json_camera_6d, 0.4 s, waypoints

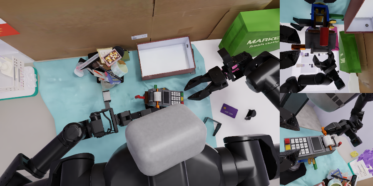R 209 2 886, -83 46 32, -17 -75 64, 44. L 68 73 870, 94 -24 26, 22 -16 -96, 14. Camera 1116, 0 -16 -99
{"right": {"position": [0.209, 0.002, 0.886], "rotation": [-0.538, -0.473, -0.698, -0.170, -0.750, 0.639], "gripper": 0.044}, "left": {"position": [0.068, 0.073, 0.870], "rotation": [-0.269, -0.958, 0.096, 0.223, -0.159, -0.962], "gripper": 0.014}}

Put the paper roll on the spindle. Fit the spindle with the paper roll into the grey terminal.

{"right": {"position": [0.209, 0.002, 0.886], "rotation": [-0.537, -0.473, -0.698, -0.169, -0.750, 0.639], "gripper": 0.045}, "left": {"position": [0.066, 0.073, 0.874], "rotation": [-0.270, -0.958, 0.095, 0.222, -0.158, -0.962], "gripper": 0.000}}
